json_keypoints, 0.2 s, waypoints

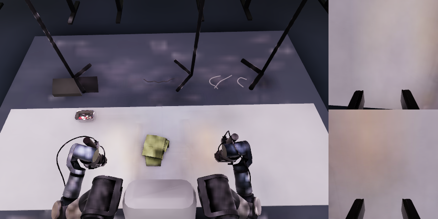R 255 -366 157, 12 1 -99, -2 -100 -1, 45. L 229 376 167, 7 2 -100, 10 -99 -1, 45. Camera -122 -25 1336, 53 1 -85, -1 -100 -1
{"right": {"points": [240.8, -367.1, 275.7, 255.8, -333.2, 157.0, 254.6, -398.6, 156.2]}, "left": {"points": [220.8, 373.0, 286.8, 232.5, 343.0, 166.7, 226.0, 408.0, 167.6]}}

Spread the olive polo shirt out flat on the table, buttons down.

{"left": {"points": [222.9, 363.5, 284.2, 234.2, 336.9, 164.0, 228.2, 395.6, 165.0]}}
